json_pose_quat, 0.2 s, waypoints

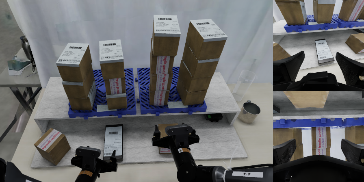R 292 -136 204, 94 9 -32, -8 100 4, 99. L 240 130 128, 88 -16 -44, -18 -98 0, 98. Camera -131 0 828, 71 -1 -71, -2 -100 0
{"right": {"position": [0.292, -0.136, 0.204], "rotation": [0.581, -0.024, 0.813, 0.038], "gripper": 0.099}, "left": {"position": [0.240, 0.130, 0.128], "rotation": [0.048, 0.846, -0.077, 0.525], "gripper": 0.098}}

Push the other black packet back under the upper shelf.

{"right": {"position": [0.275, -0.147, 0.164], "rotation": [0.549, -0.018, 0.835, 0.030], "gripper": 0.100}, "left": {"position": [0.227, 0.114, 0.093], "rotation": [0.020, 0.871, -0.059, 0.488], "gripper": 0.100}}
